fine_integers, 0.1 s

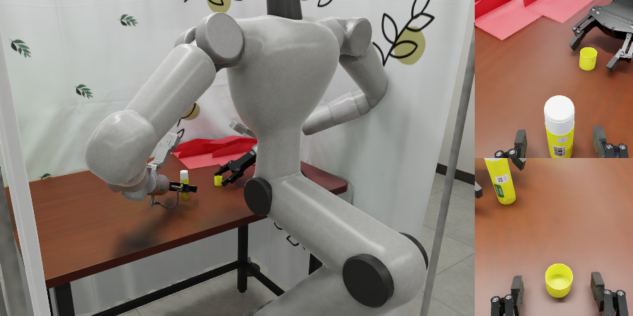R 305 -47 24, 28 82 -50, 95 -32 2, 65. L 285 120 43, 45 -79 -42, -87 -49 -1, 65. Camera -754 763 577, 72 -60 -34, -63 -77 1
30527,-4713,2424,-18688,-13664,-11018,6547,28542,11969,4251,19549,-11498,12610,6492

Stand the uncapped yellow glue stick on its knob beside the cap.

29841,-7020,4470,-18765,-13680,-10891,7060,27289,13999,6063,19539,-11490,12626,7060
